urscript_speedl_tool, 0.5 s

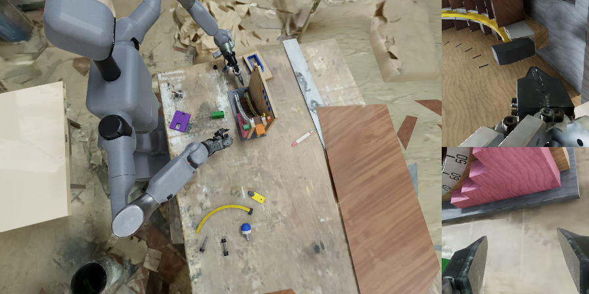R 56 1015 346, 52 67 52, 34 39 -85, 56. L 140 1035 676, 43 33 -84, 8 91 40, 0. Camera 1088, 1 96 26, 100 -1 0

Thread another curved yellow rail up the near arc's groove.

speedl(in_tool([-0.017, 0.095, -0.054, -0.09, 0.06, -0.06]), a=5) # right
rq_move(93) # right
speedl(in_tool([0.000, 0.000, 0.000, 0.00, 0.00, 0.00]), a=5) # left
rq_move(255) # left
